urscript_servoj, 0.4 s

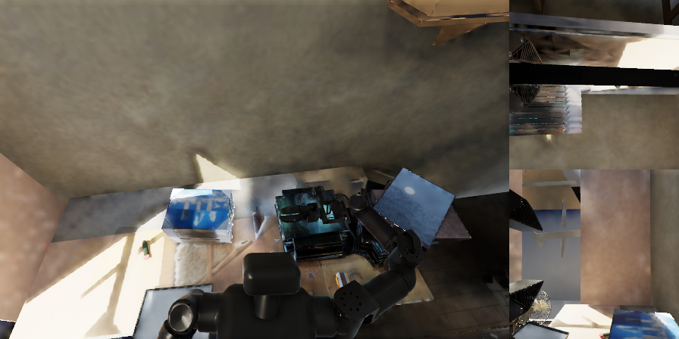R joints -76 -61 80 -87 -149 70 25, 381 -74 495, -13 99 0, 0 0 -100, 59. L joints 63 26 -22 -81 143 -19 -80, -45 392 84, 91 36 -22, 23 3 97, 21. Camera -91 25 1397, 63 2 -78, 3 -100 -1
servoj([-1.3344, -1.0723, 1.3988, -1.5152, -2.5932, 1.2163, 0.4401]) # right
rq_move(109) # right
servoj([1.0922, 0.4549, -0.3792, -1.4183, 2.4967, -0.3340, -1.3907]) # left
rq_move(204) # left

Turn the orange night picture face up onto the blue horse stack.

rq_move(108) # right
servoj([1.1286, 0.5482, -0.3419, -1.4795, 2.4590, -0.3309, -1.4308]) # left
rq_move(255) # left
